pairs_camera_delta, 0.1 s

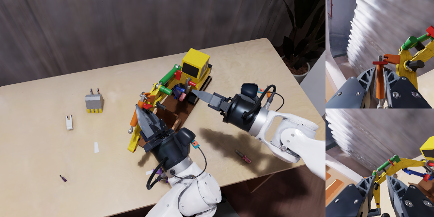R 93 -37 673, -85 -45 29, 32 0 95, 27. L -56 6 645, -55 -83 10, 40 -15 91, 16. Camera 819, 0 -54 -84

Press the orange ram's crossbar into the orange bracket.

R: grip=+1 | L: position x=+1 y=+1 z=+4 rotation rx=-0.1 ry=+0.1 rz=-0.1 grip=-16
